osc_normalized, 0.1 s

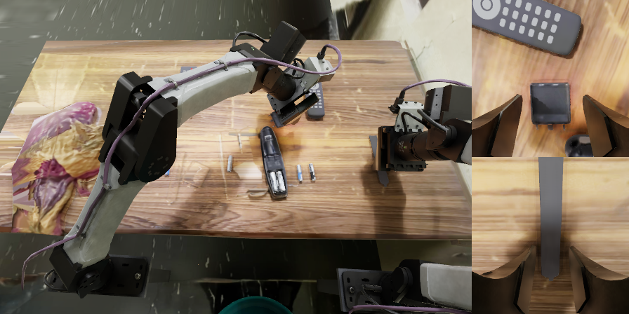R 284 -340 17, 41 3 -91, 4 -100 -1, 38. L 429 -111 39, 23 -60 -76, -94 -34 -1, 71. Camera 8 0 594, 44 5 -90, 6 -100 -2

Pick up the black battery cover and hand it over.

[-0.002, 0.001, 0.000, 0.000, 0.000, 0.000, 0.13, 0.002, 0.005, -0.020, 0.004, 0.007, 0.002, -0.65]
